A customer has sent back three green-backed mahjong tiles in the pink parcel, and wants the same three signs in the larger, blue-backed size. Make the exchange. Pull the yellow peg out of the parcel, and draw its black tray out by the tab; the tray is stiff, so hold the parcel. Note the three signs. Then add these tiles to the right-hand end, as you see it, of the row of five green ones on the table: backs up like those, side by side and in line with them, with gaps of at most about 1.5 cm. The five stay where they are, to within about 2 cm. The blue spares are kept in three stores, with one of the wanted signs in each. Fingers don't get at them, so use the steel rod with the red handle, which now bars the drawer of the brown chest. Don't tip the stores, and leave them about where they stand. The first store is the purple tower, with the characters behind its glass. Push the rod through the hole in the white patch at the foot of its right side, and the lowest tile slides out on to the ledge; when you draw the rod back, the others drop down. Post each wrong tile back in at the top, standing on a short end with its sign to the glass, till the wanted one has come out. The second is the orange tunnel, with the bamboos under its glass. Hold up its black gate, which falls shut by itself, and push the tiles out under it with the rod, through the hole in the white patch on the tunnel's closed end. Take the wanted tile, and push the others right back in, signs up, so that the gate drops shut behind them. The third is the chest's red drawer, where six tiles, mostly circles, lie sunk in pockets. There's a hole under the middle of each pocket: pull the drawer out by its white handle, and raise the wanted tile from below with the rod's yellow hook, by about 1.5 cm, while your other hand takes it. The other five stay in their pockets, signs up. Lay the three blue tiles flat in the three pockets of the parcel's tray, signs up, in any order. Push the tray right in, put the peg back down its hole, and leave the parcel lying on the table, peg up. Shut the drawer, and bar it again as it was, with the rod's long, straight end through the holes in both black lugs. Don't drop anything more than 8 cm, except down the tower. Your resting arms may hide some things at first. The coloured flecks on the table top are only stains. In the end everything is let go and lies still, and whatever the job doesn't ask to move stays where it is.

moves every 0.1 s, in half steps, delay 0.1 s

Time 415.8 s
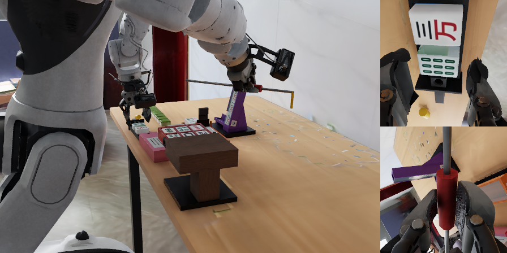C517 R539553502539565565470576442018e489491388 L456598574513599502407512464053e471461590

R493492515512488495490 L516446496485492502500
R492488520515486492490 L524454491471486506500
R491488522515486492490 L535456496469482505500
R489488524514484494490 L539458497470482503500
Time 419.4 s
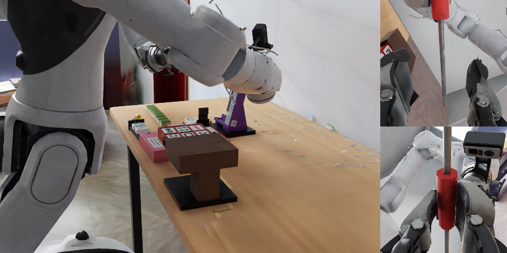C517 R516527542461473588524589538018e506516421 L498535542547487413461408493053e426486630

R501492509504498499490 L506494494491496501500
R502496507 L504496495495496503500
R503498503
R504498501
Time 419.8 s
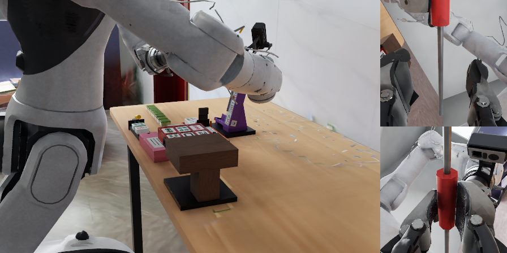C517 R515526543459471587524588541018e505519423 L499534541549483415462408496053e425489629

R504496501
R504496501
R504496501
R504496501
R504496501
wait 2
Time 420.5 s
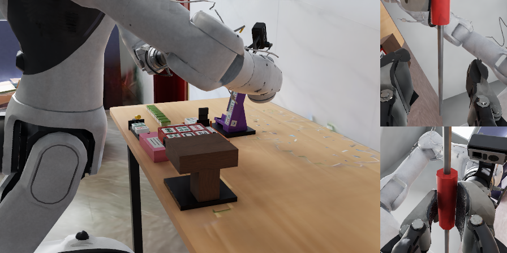C517 R515526543459471587524588541018e505519423 L499534541550483415462407496053e425489629

hold
L505498489496496499471
L511496476494490498471
L505498478496494499481
L502496480496496501500
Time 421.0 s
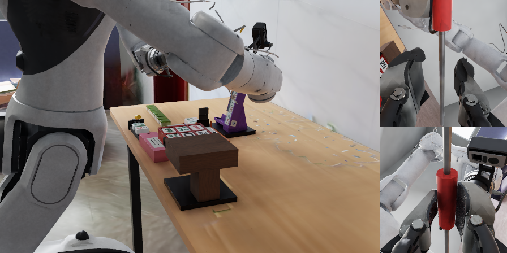C517 R515526543459471587524588541018e505519423 L501534539554481418462408496026e426491629

L506496479496492499500
L503496476496494499500e493528496
L500498485e489524496
L503498490496498499500
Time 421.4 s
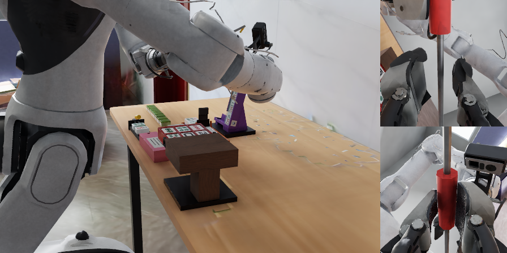C517 R515526543459471587524588541018e505519423 L502533535557479421462408497024e425495628

L505498489496496499500
L505500485498494499500
L503498484498494499500
L503496484
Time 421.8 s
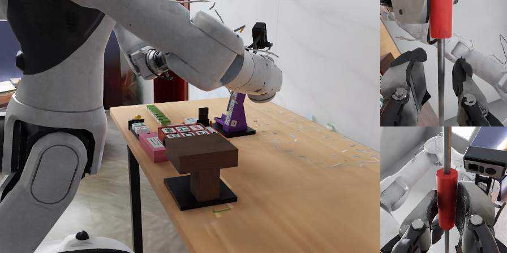C517 R515526543459471587524588541018e505519423 L503533533560477424461408497024e425497627

L501498490
L499498496e494510498
Le494508498
hold
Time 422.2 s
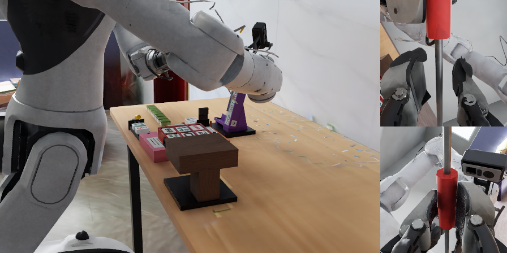C517 R515526543459471587524588541018e505519423 L503532532561477424461408497024e425499627

hold
hold
L500500500498500499476
L500500500498500499476
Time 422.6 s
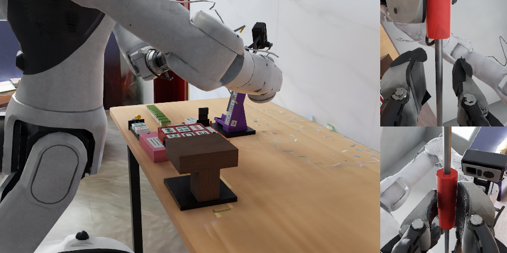C517 R515526543459471587524588541018e505519423 L503532532561477424461408497024e425499627

L501502498500500500488
L499500498500500500494
L499500498500500500494
L499500498500500500494
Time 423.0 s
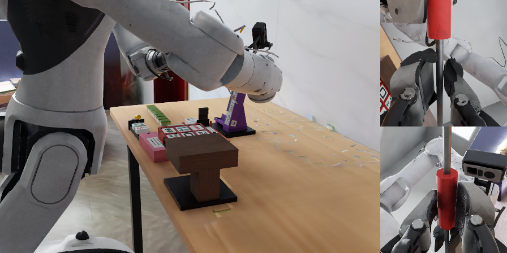C517 R515526543459471587524588541018e505519423 L504532532561476425461408498007e425499627

hold
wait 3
R500500500500500500527
R500500500500500500527
R500500500500500500520
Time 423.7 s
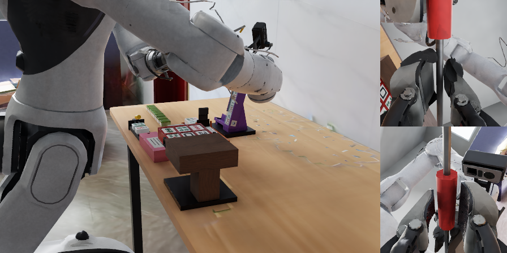C517 R515526543459471587524588541024e505519423 L504532532561476425462408498007e425499627

hold
hold
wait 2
R511508476 L492512527503494505494
R525516453 L482524553506486508494
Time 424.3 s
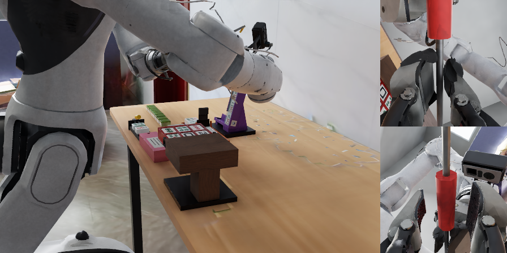C517 R515526543459470586524588541044e505519423 L503532532562477425462408497007e424499627

R524516463 L485524543506488508494
R510520480495498490500e489514495 L491524541507482512494
R503526484493494481500e490514499 L496528555507474517494
R502530492491496474500 L495534565509470519494
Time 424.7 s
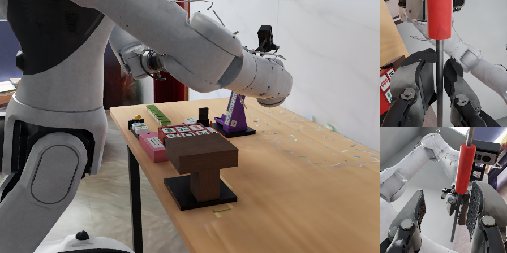C517 R519529536456475586528587540044e504519421 L501537542572485432469406489007e416496629

R494534505487494469500 L493534563511470520494
R491530508486492464500 L493532563509470519494
R491530510486490464500e505502512 L493532563509472517494
R489532509485490466500e501506511 L494534561511472518494
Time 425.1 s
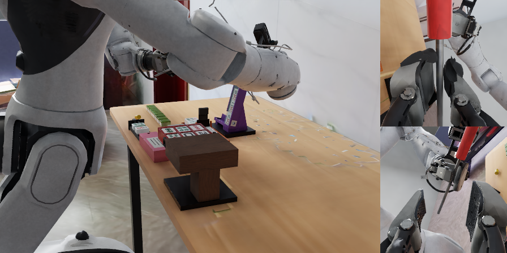C517 R518537536448495585547582533044e505518422 L500544555585500448486404477007e407492631

R488528511489492467500 L496536561511470520494
R487530509487492467500 L496536560509470519494
R489528509487490467500 L497536558509470517494
R487530509485490466500 L498538556509470517494
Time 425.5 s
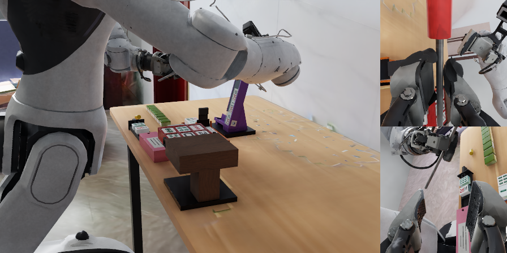C517 R516544538445517582564571528044e506518424 L500551567594515468505405468007e402489631

R486532510486490464500 L498538554509472519494
R486530510488490465500e501504509 L499540552511472520494
R486530510487490467500e501506511 L503540553511472518494
R484528510487490467500 L506540548509472517494
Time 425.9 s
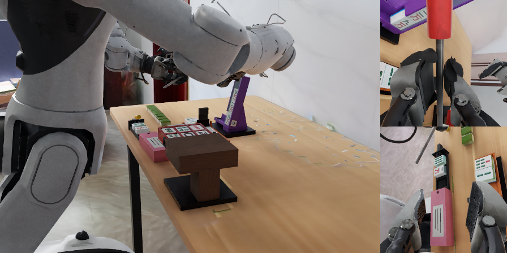C517 R515552539448540575579555526044e508516425 L500560579595530490525410464007e402489631

R485530508485490466500 L506540548510472516494
R486530510487490467500 L509542547510472516494
R486530510487490467500 L509544547511472518494
R485532508485490466500 L511544545511472518494
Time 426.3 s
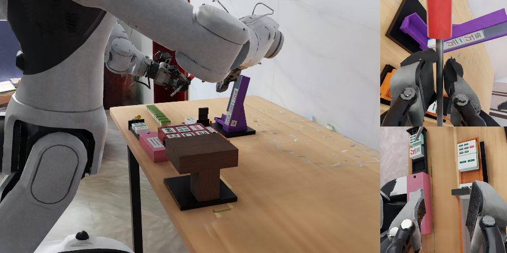C517 R513559541456560567589537526044e509516427 L501569589590542512544417465007e407493631

R485530508486490464500 L511544545511472518494
R483532509486490464500 L512544543512472516494
R483530507487490469500 L512542543510472516494
R486518506491492481500 L509526526505484510494
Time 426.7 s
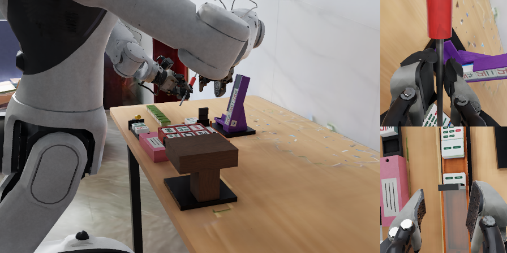C517 R512566542470576558595516528044e510515430 L502578598578552534561427471007e415499629

R491516503492494485500 L508520523506488508494
R494518505493494483500 L504526528507484511494
R490518505493494483500e498510514 L506524527506484508494
R491514503494494486500e496510511 L506518521505488506494
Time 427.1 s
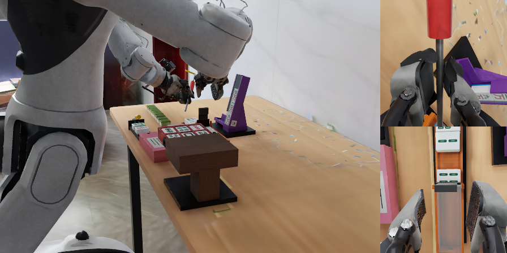C517 R511569543477582553595507531044e510515433 L503583603571556543569432474007e420502627

R489516503498496493500 L502516513505492504494
R494518500 L500516508
R492520498 L498516506
R496518499 L500514508501498502494
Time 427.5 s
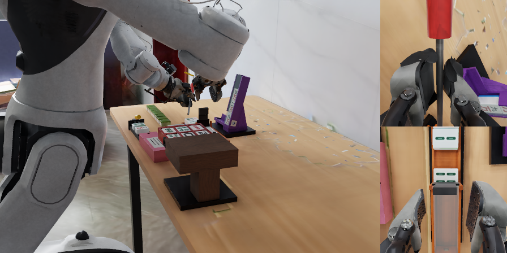C517 R511572544482584551594501533044e510517434 L504586605567556548572434477007e423505625

R496518499498500499500 L498516506
R496518499497498497500 L498516506501498502494
R494516498 L498512506
R494510498 L499506504
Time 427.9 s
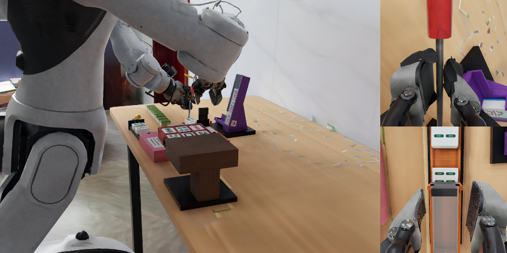C517 R511574544483585550594500533044e510517435 L504589606566557549572435477007e424506624

R496506499 L497504503
R496504499 L497502503
R496504499 L497502503
R496504499 L497502503
R496504499 L497502503
R496504499 L497502503
R496504499
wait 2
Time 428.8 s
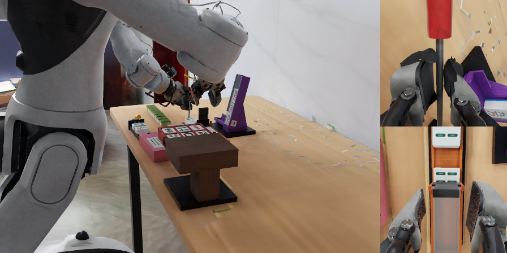C517 R510575544483585550594500534044e509518435 L504589606566557549573435477007e424506624

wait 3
R500508500 L503502497
R500516500 L504504493
R500518500 L505504489
R500512500 L502502492500498500494
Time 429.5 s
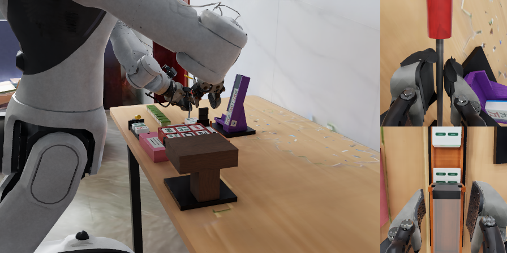C517 R510577543483585549594500534044e509518435 L504590606566557550573436477007e424507624

R500510500 L504502495
R500512500 L506502494
R500514500 L505502491
R500514500 L505502491
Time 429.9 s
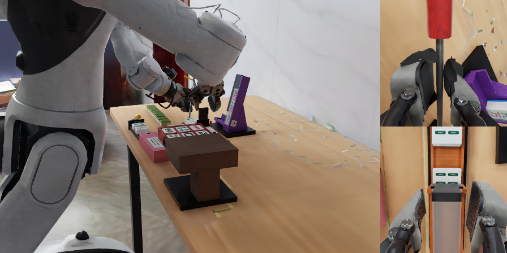C517 R510580544483585549594500534044e509519435 L505591605565557551573436478007e425508623

R500508500 L504502493
L503500497e490508497
L502498499e490508499
hold
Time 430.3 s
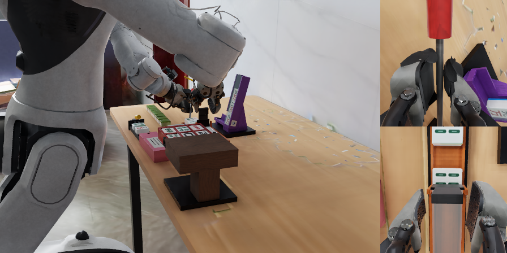C517 R510581543482585549594500534044e508520435 L505591604565557551573436478007e425509622

L502498499
L505498497
L505498497
L502498499
hold
L503498497
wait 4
R500500500499502502460
R500500500500502500460
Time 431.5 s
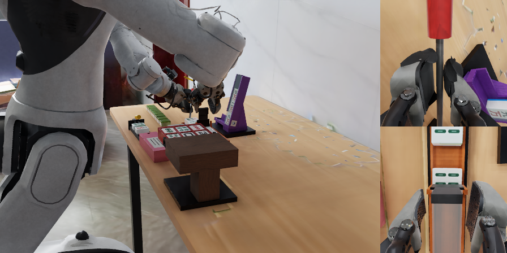C517 R510581544482585549594500534038e508520435 L505591604565557551573436478007e425510622

R500500500500500500470
R500500500500500500470
R500500500500500500470
R500496500 L501500496
R500492500 L502500494
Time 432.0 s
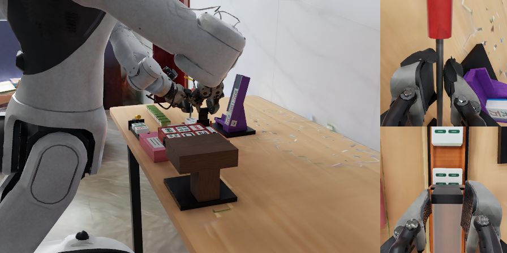C517 R510581544482585549594500533032e508520435 L505591604565557550573436478007e425510622

R500492500 L506500481
R500496500 L510500467
L514502460
L513502464
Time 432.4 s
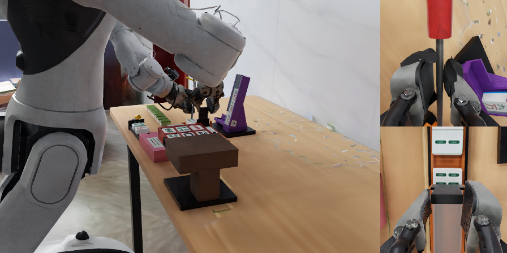C517 R510581544482585549594500533032e508520435 L507591599565557550573435478007e427512620

L511502464
L511502464e508528480
L511502464e505528476
L511502464499498498494
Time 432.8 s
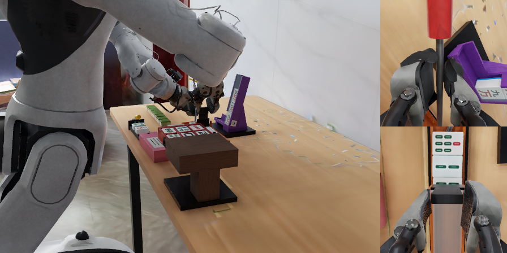C517 R510580544482585549594500533032e508520435 L510591591565557550573435478007e431516616

L512502462
L512502462
L511502464
L513502464
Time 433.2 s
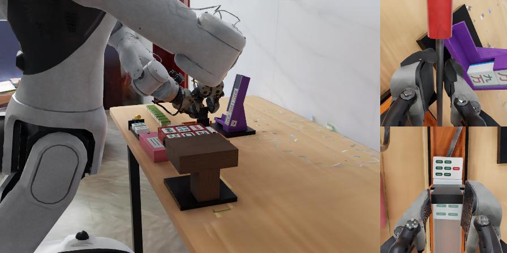C517 R510580544482585549594500533032e508520435 L512591583566556550572434478007e434521611

L513502464e504526472
L511502464e501528471
L509504463
L511502464
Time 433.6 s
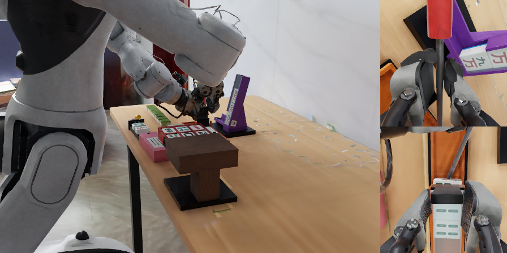C517 R510580544482585549594500533032e508519435 L515591575566556550572434478007e436525606

L506502479
L502504494
L492502520e472508508
L487498536e460504521
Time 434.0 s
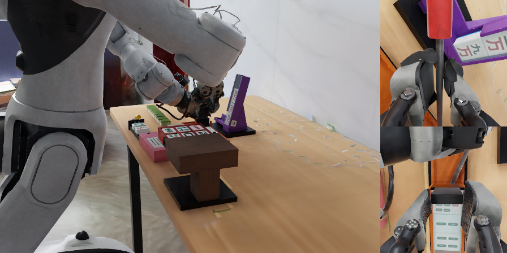C517 R510580544482585549594500533032e508519435 L517591571566556550572434478007e438527603

R500508500 L478498550
R500516500 L482492547
R500520500 L485490541
R501514498 L493494523
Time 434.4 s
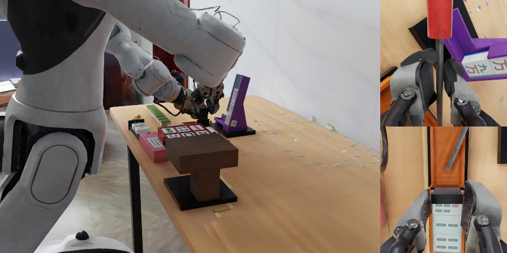C517 R510581544482585550594500533032e508520435 L513590580566556550573435478007e430526608

R501514498 L497492518e474502509
R500516500 L495490517e470502510
R500516500 L489494522
R501514498 L491494516
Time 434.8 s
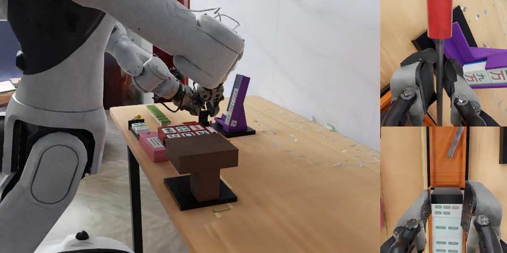C517 R510583544482585550594500533032e508520435 L512588584566556550572435478007e426525611

R501512498 L494494513
R500512500 L496494513
R500512500 L496494513e476504503
R500512500 L495494515e474506503
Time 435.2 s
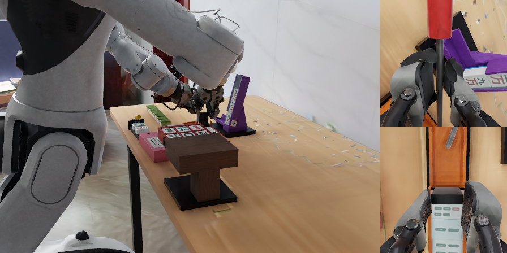C517 R510585544482585550594500533032e508521436 L511587586566556550572435478007e425523613

R500510500 L493500510
R500508500 L496502505
R501506498
R500504500
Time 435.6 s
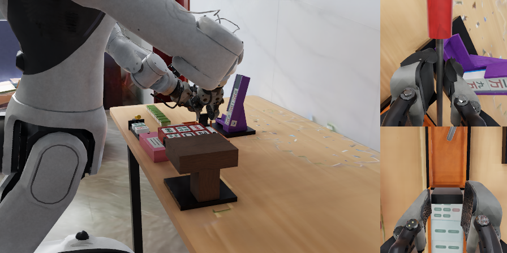C517 R510586544482585549594500533032e507521436 L511586588566556550572435478007e421524613

R500504500
R500504500
R500504500
R500504500
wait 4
R500500500500500500526 L489494496501514509494
R500500500500500500526 L477490493504528516494
R501472498500498500522 L473484494505534516494
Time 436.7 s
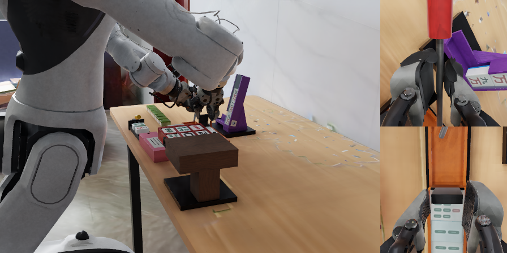C517 R510586544482585549594500533043e507521436 L509586587566559546574438473007e420522615

R501444496500498500505 L473484492505534516494
R504438487501486498500 L473484492505532518494
R502454473501476496500 L473482492505532518494
R503468463499470496500 L475480494505534516494
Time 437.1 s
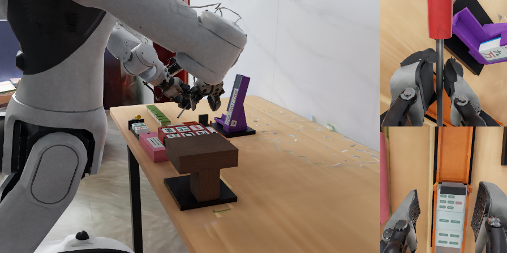C517 R509578542478585548591501541056e509518435 L503584585567567532572449453007e415512623

R500472460499464496500 L475482494505534516494
R500474458497464495500 L475484494507532517494
R499478456497464495500 L475482494507532517494
R498476458499464496500 L475484492505532516494
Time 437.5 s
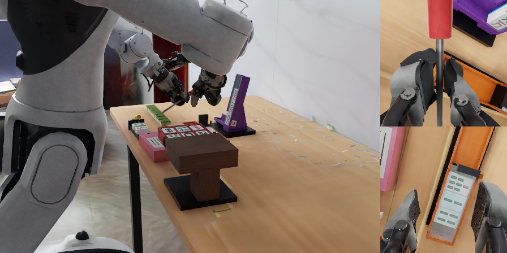C517 R507573533469586540577499563056e512512432 L498581583564574518564461434007e412501628

R498476458499464496500 L476484495506532514494
R498476458499464496500 L479486494509532513494
R503478455496464493500 L481486494510532514494e501454511
R511480443493460489500e529302536 L482486490509532511494e506456508
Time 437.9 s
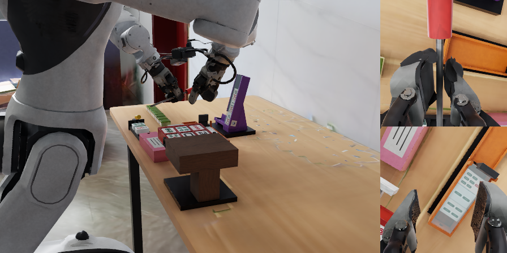C517 R504568527459586532558498581056e516498431 L493579582558581507550471418007e409492631

R512482439493458489500e508336542 L485486493510534509494
R510486440495460490500e495382536 L486488491510534509494
R506488447496462493500 L488490492512532510494
R500494452495462494500 L488490490512532508494
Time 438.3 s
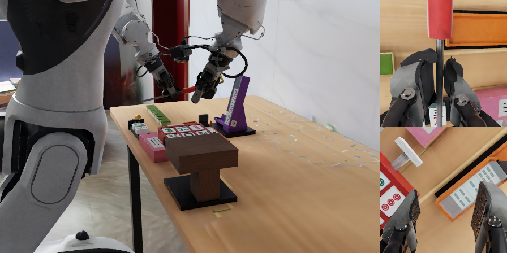C517 R505565516456588518532497595056e519470438 L489577580552585499529481406007e409485632

R497496455497464495500e493464515 L491490489511532505494
R495500456497464495500 L491492489511534504494
R497502455497462495500 L493494489513534504494
R495504456497462497500 L493496488513534504494
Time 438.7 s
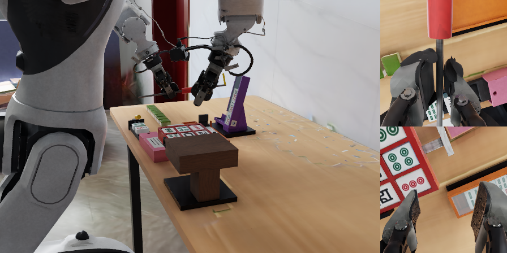C517 R504565507457590504504498600056e518463441 L487576577548588495506491401007e410481632

R495506456497464497500e488454534 L496494484512534502494
R494508458499464496500e484448539 L496496484513534500494
R500508452496462493500 L498498485515534500494
R499518468497476497500 L498498485515534500494e528480498
